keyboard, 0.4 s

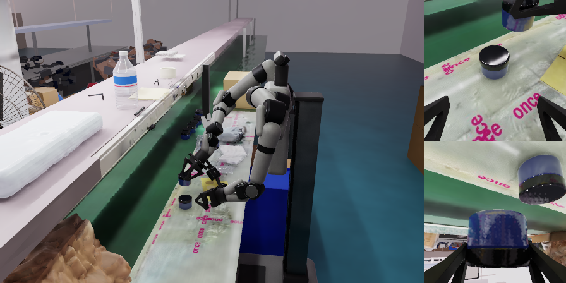R -116 716 1522, -64 71 -29, 41 0 -91, 57. L -28 741 1374, -66 42 62, 69 1 73, 89. Camera 834, 0 34 94, 100 0 0

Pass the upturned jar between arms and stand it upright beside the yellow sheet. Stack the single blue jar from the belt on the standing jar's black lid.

R> f12 s48 q1 x12
